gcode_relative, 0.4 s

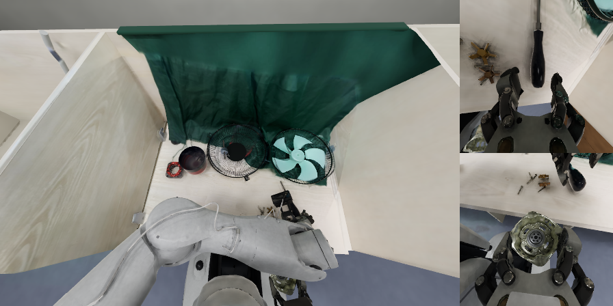R 56 -168 42, 86 15 -49, 18 -98 0, 92. L 249 -242 46, 34 -30 -89, 28 -87 40, 59. Camera 232 10 676, 43 3 -90, 2 -100 -2

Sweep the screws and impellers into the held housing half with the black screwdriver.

T1 G91 G1 X0.0 Y0.0 Z0.0 A0.0 B0.0 C0.0 S50.6
T2 G91 G1 X5.1 Y-3.9 Z-10.8 A0.7 B-0.3 C-0.5 S51.7
